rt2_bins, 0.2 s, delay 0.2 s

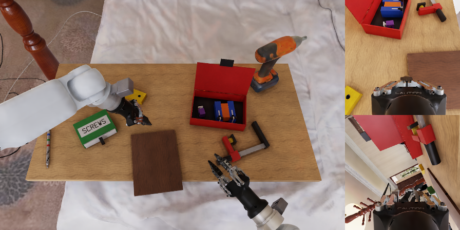R 428 -114 234, 74 67 7, -26 37 -89, 39. L 566 103 186, 8 -49 -87, -99 -15 0, 0. Camera 147 -7 987, 50 3 -87, 6 -100 -1

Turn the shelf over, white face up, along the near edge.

0 113 138 116 114 114 137 160 128 129 128 129 128 128 255
